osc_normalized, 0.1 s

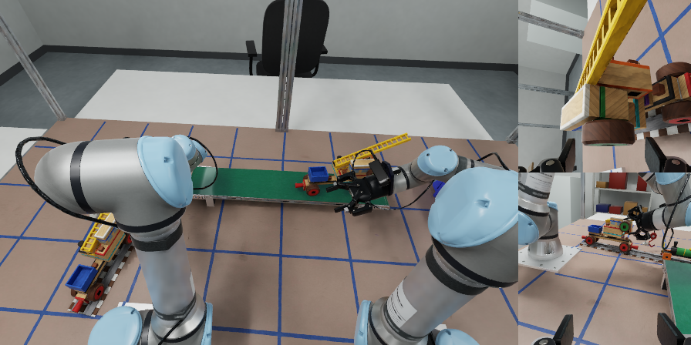R 404 -147 221, -21 93 -31, 97 25 8, 72. L 342 488 152, -70 61 -38, 43 -6 -90, 64. Camera -110 57 897, 67 3 -74, 6 -100 1

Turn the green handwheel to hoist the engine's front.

[0.000, 0.000, 0.000, 0.000, 0.000, 0.000, -0.65, -0.005, 0.005, -0.005, 0.000, 0.000, 0.000, -0.46]
